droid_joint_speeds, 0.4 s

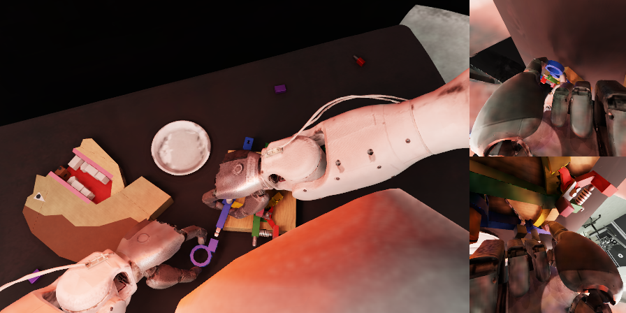R joints 93 -26 -39 94 -94 -15 -5, 358 12 50, -14 23 -96, -79 -61 -3, 11, tips -48 -83 193, -46 -103 194, -28 -77 96, -8 -81 89, 9 -88 81. L joints 94 -60 -46 109 -96 -20 7, 293 100 54, -22 -43 -87, 89 -46 1, 39, tips -56 69 196, -55 121 197, -29 79 95, -10 81 92, 9 87 82. Camera 186 62 801, 34 -14 -93, -37 -93 0

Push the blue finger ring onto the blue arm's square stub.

[0.00, 0.00, 0.00, 0.00, 0.00, 0.00, 0.00, 1.00, 0.000, 0.000, 0.000, 0.000, 0.000, 0.000, 0.000, 0.000, 0.000, 0.000, 0.000, 0.000, 0.000, 0.000, 0.000, 0.00, 0.03, 0.01, -0.03, 0.00, 0.02, 0.02, 1.00, 0.000, 0.000, 0.000, 0.000, 0.000, 0.000, 0.000, 0.000, 0.000, 0.000, 0.000, 0.000, 0.000, 0.000, 0.000]
